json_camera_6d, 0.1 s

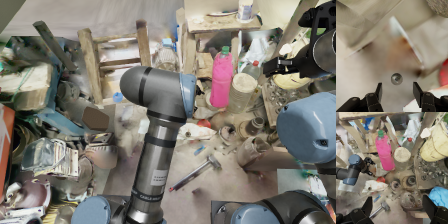R 319 -104 509, 7 4 100, 100 5 -7, 87. L 116 -5 1187, 3 50 87, 79 52 -33, 58. Camera 1078, -3 -50 -87
{"right": {"position": [0.319, -0.104, 0.509], "rotation": [0.050, -0.998, 0.038, 0.996, 0.047, -0.073], "gripper": 0.087}, "left": {"position": [0.116, -0.005, 1.187], "rotation": [0.611, -0.696, 0.378, 0.791, 0.516, -0.329], "gripper": 0.058}}

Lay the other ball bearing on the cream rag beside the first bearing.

{"right": {"position": [0.319, -0.104, 0.509], "rotation": [0.050, -0.998, 0.037, 0.996, 0.047, -0.073], "gripper": 0.087}, "left": {"position": [0.118, 0.011, 1.216], "rotation": [0.611, -0.697, 0.376, 0.791, 0.516, -0.328], "gripper": 0.058}}
